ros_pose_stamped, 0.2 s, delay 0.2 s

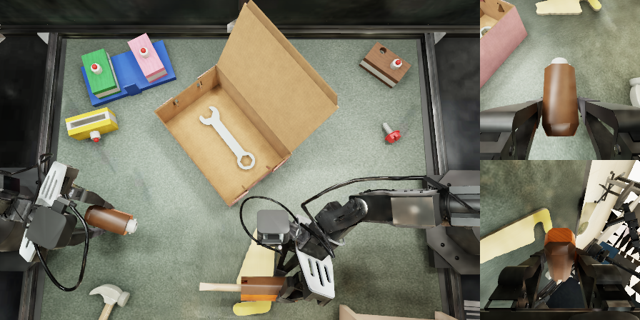R -118 -65 106, -62 50 -61, -70 -1 71, 36. L 0 247 115, -15 -62 -77, -95 31 -6, 36. Camera -1 2 712, 18 1 -98, 1 -100 0
right_pose: {position: {x: -0.1177, y: -0.0651, z: 0.1060}, orientation: {x: 0.562, y: -0.699, z: -0.433, w: 0.095}}
right_gripper: {position: 0.0359}
left_pose: {position: {x: -0.0003, y: 0.2469, z: 0.1154}, orientation: {x: 0.546, y: -0.767, z: 0.219, w: 0.257}}
left_gripper: {position: 0.0358}

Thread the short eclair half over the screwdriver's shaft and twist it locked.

right_pose: {position: {x: -0.1177, y: -0.0650, z: 0.1060}, orientation: {x: 0.563, y: -0.698, z: -0.432, w: 0.095}}
right_gripper: {position: 0.0000}
left_pose: {position: {x: -0.0135, y: 0.2277, z: 0.1152}, orientation: {x: 0.544, y: -0.765, z: 0.275, w: 0.210}}
left_gripper: {position: 0.0000}
